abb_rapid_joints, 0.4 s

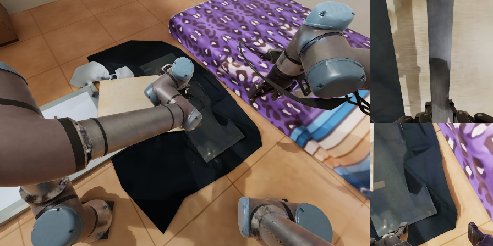R joints 83 -102 109 -97 -90 -195, 413 -299 271, -1 0 -100, 16 -99 0, 88. L joints 40 -64 99 -135 -67 -55, 602 48 98, 41 14 -90, -17 98 8, 26. Camera 84 9 758, 44 -2 -90, -1 -100 1
T_ROB_R: MoveAbsJ [83.3,-102.1,108.9,-97.1,-90.1,-195.1], vmax, fine, tool0;
T_ROB_R: g_MoveTo 87.6;
T_ROB_L: MoveAbsJ [40.5,-63.9,99.4,-135.2,-66.7,-55.5], vmax, fine, tool0;
T_ROB_L: g_MoveTo 26.0;

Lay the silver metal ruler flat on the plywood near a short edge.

T_ROB_R: g_MoveTo 87.5;
T_ROB_L: MoveAbsJ [39.8,-56.6,98.1,-141.0,-66.6,-56.1], vmax, fine, tool0;
T_ROB_L: g_MoveTo 0.0;
